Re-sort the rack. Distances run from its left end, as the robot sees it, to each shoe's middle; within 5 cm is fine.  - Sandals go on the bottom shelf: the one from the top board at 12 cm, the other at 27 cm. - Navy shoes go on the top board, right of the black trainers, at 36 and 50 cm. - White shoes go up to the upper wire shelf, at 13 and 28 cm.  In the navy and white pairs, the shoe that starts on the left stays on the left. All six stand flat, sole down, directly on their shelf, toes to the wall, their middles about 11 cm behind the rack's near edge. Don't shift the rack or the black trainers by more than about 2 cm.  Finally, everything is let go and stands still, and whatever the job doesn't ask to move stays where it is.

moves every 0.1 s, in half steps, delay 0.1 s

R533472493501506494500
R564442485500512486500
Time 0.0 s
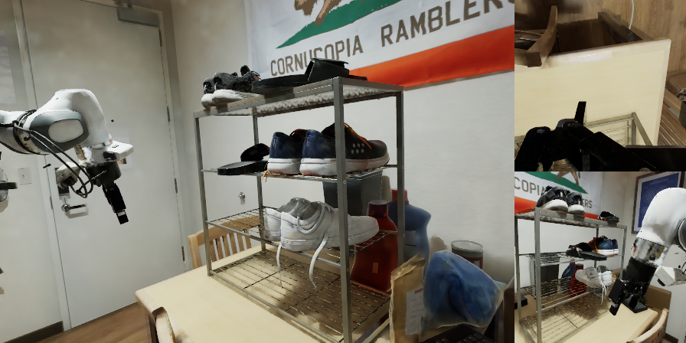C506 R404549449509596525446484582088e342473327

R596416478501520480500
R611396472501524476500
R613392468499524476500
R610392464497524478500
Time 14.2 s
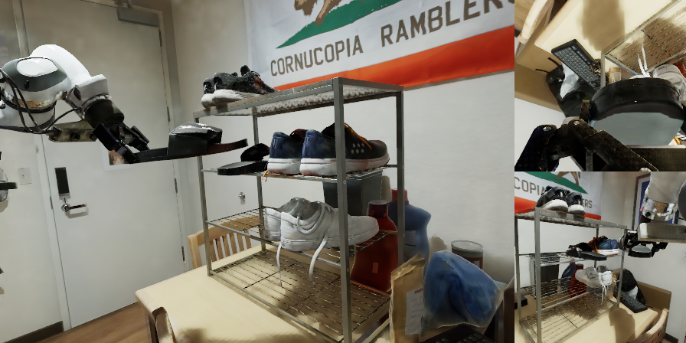C506 R434509426562578489516502599081e318484343

R457572539498512500490
R464572544498512500490
R467572549498510498490
R474574556500508500490
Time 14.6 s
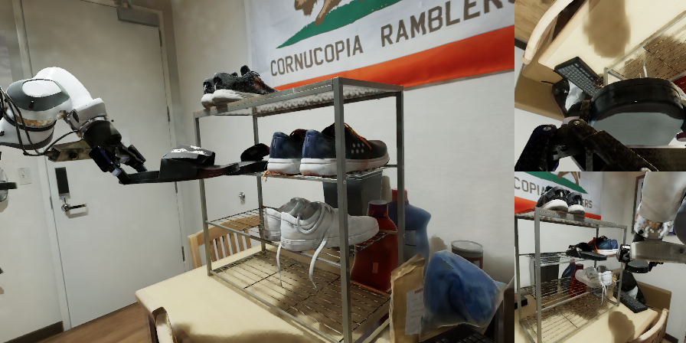C506 R427523431559579485521502598081e317485344

R478576560500508500490
R483576561500508500490
R485576563500508500490
R489578564498506500490
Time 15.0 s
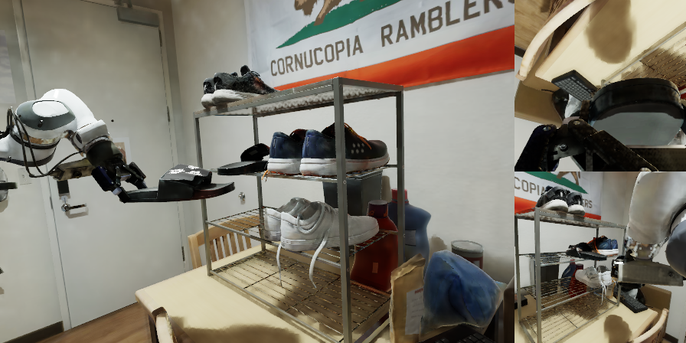C506 R423535437558580485523502597081e317483348

R489580564498506500490
R493582564
R495582563500504502490
R497584563
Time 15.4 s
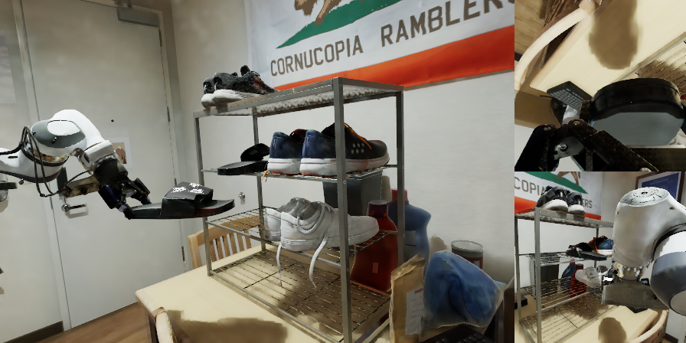C506 R422548444558580483524503597081e320481354

R499586561501502504490
R503586560501500504490
R507588560501500506490
R510588557501498506490
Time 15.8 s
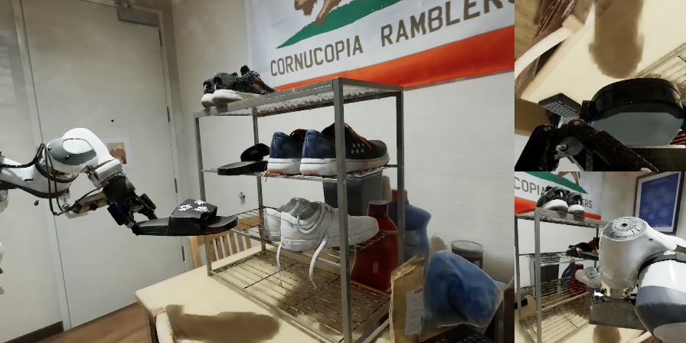C506 R423559450558580484524502597081e323478361

R514588557
R518588554501496504490
R522586553501494504490
R524584555501492504490
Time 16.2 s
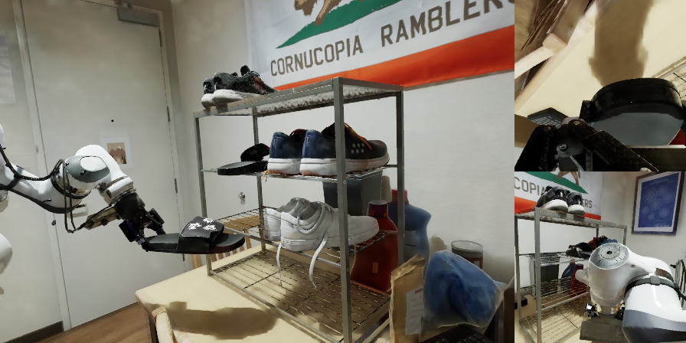C506 R427574456556582485522502597081e330476373

R526582557501490504490
R527578561501488504490
R528574567501486504490
R529566577502482502490
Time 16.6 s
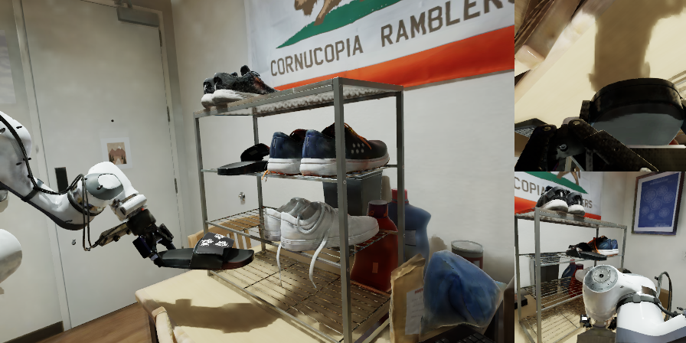C506 R432588459555583487517504598081e337475384

R533560586502478502490
R536552594502474502490
R541546599502468502490
R546536607502464500490
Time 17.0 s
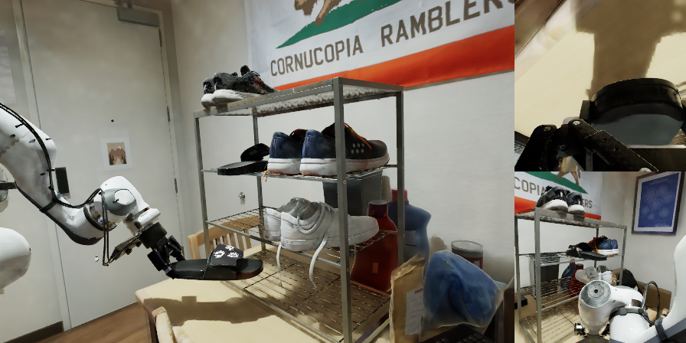C506 R438599466555584493508503600081e344478396

R550530610500460498490
R551524614499458496490
R552520620501456494490
R552516624501454494490
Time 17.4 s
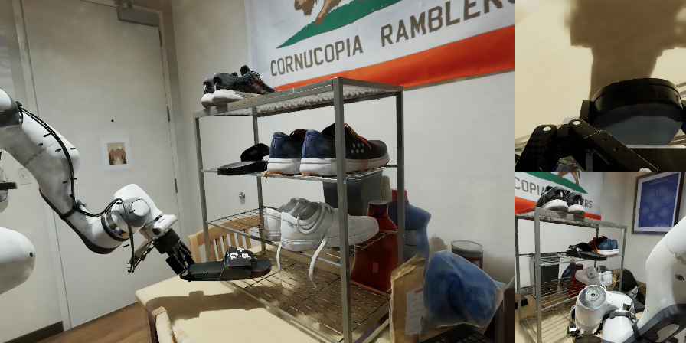C506 R445606474554584502493502600081e351481405

R550512626501452494490
R551510630501452494490
R551506632503452495490
R551506632505452495490
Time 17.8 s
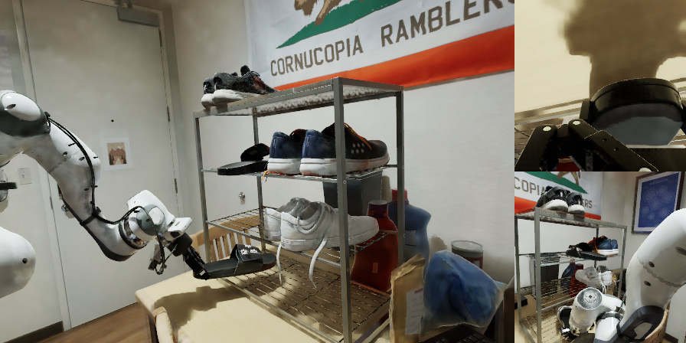C506 R454611486554583514470504595081e361486414

R547506629505454495490
R536498612506464497490
R522504598506472497490
R511504589508478497490
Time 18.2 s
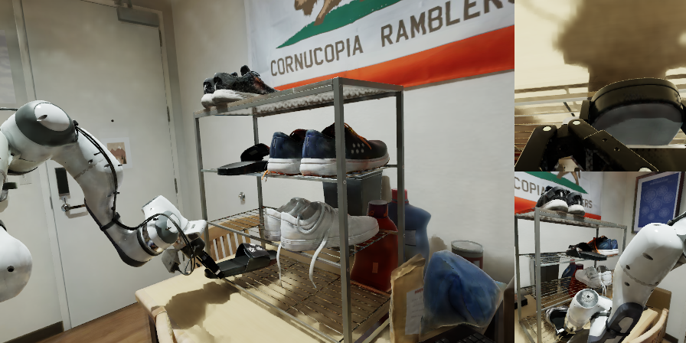C506 R462616494551583523453505588081e372491420

R502506583508482497490
R499498577508486497490
R498494571508488497490
R498490567508490499490
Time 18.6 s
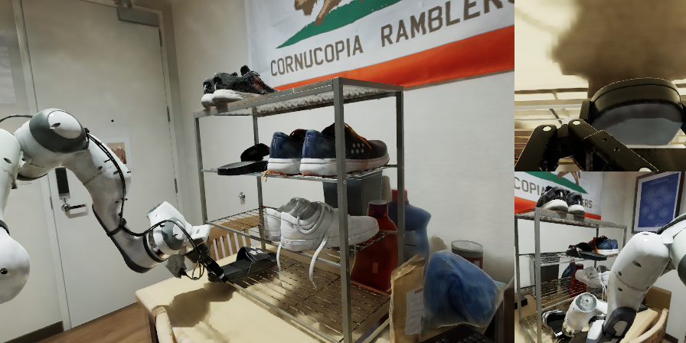C506 R463621497550583525448506585081e375494423

R495488563508492499490
R493490562508492499490
R493494562508492499490
R493498562508494499490
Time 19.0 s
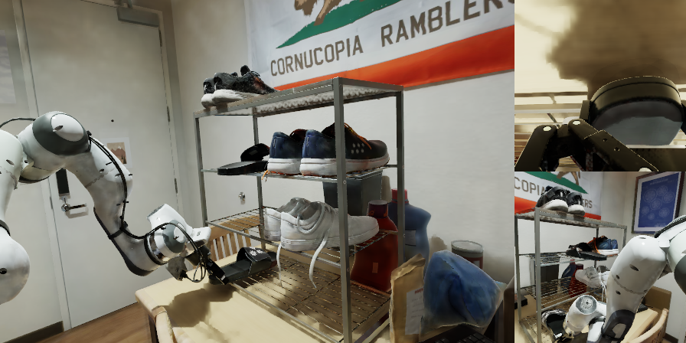C506 R463623497550583526447505585081e376496424

R491498562508494499490
R491498562508494499490
R491498562508494499490
R491496562508494499490
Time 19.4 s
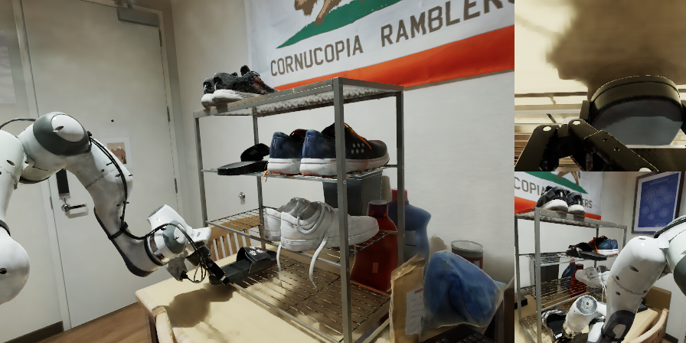C506 R463623497550582526447505585081e376496424

R491496562508494499490
R491496562506494499490
R491496562506494499490
R491496562506494499490
R491496562506494499490
R494496539504496499514
R494496517502498500507
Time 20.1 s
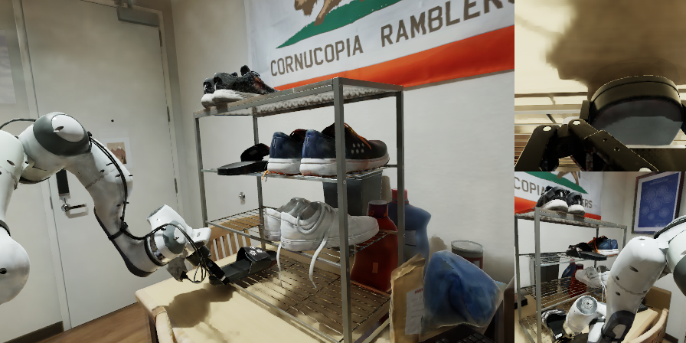C506 R463623497550582526447505585081e376496424

R494494515502498500507
R492490517
R466450515
R439414509506498499500
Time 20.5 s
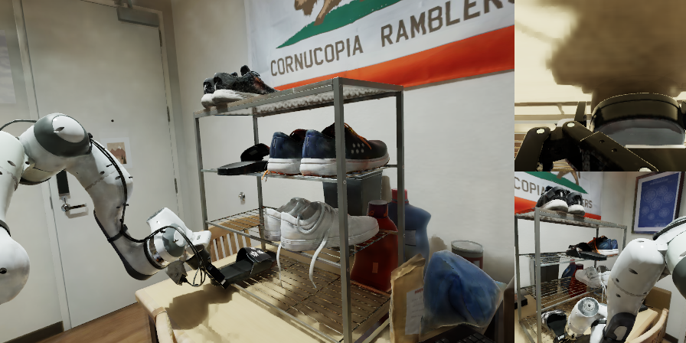C506 R464625494550583524448507585088e375496424

R422380491506500501500
R410360477509504505500
R433358453508512511500
R462364431506520515500
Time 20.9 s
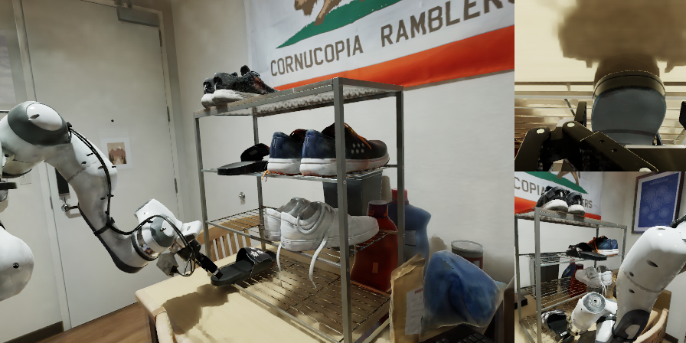C506 R458613490554580526447509584088e366489418

R491376421507526517500
R510384416507526517500
R518394417507522517500
R521402420505518518500
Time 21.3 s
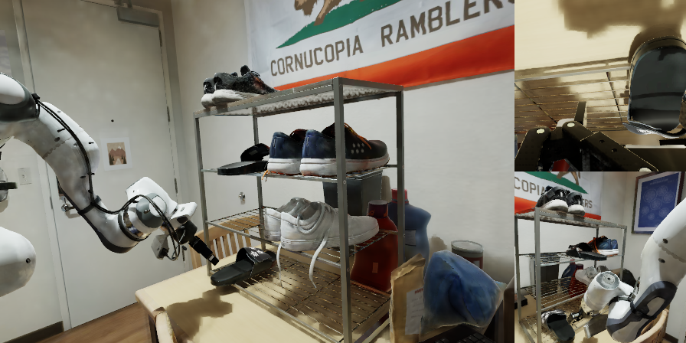C506 R462595476555581521458505591088e362476402

R525412422503510518500
R528420425501504518500
R514452454498500516500
R519460453498494516500
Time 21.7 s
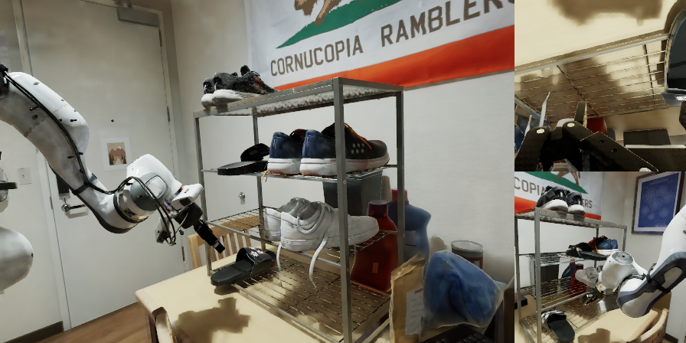C506 R470579461555582518466501594088e363468387

R529456447496490515500
R540450440496486513500
R544452441495484511500
R539460448495484511500
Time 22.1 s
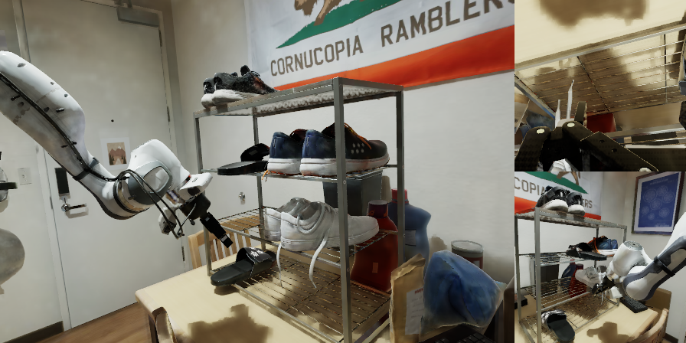C506 R475572452551583520464500593088e366464376

R543456445495480511500
R548450439495476509500
R553432436495474507500
R558418437497474505500
